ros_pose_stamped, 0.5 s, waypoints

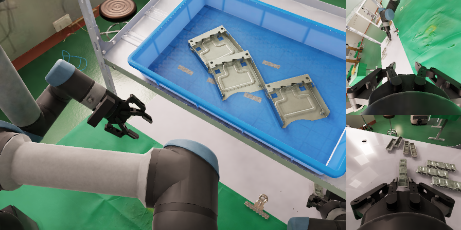R 841 -613 -76, 51 45 -73, 65 -76 -1, 28. L 458 -146 113, 49 -59 -64, -78 3 -62, 59. Camera 249 -602 846, 35 48 -80, 81 -58 0
right_pose: {position: {x: 0.8414, y: -0.6129, z: -0.0761}, orientation: {x: -0.874, y: -0.319, z: -0.342, w: 0.131}}
right_gripper: {position: 0.0281}
left_pose: {position: {x: 0.4577, y: -0.1456, z: 0.1129}, orientation: {x: -0.553, y: 0.717, z: -0.424, w: 0.015}}
left_gripper: {position: 0.0592}

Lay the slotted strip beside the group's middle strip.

right_pose: {position: {x: 0.8430, y: -0.6126, z: -0.0846}, orientation: {x: -0.874, y: -0.319, z: -0.343, w: 0.132}}
right_gripper: {position: 0.0001}
left_pose: {position: {x: 0.4577, y: -0.1456, z: 0.1127}, orientation: {x: -0.553, y: 0.717, z: -0.424, w: 0.015}}
left_gripper: {position: 0.0591}
